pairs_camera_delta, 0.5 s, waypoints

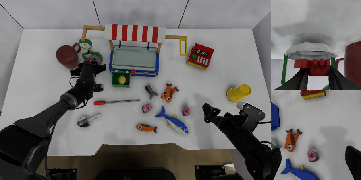R 282 74 597, -9 -45 89, 89 36 28, 90. L -202 -120 773, -14 -54 83, -98 16 -6, 28. Camera 757, 0 -31 -95

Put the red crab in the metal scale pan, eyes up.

R: position x=+0 y=+0 z=+0 grip=-1 | L: position x=+0 y=-2 z=+1 rotation rx=+0.5 ry=+0.2 rz=-0.2 grip=-5
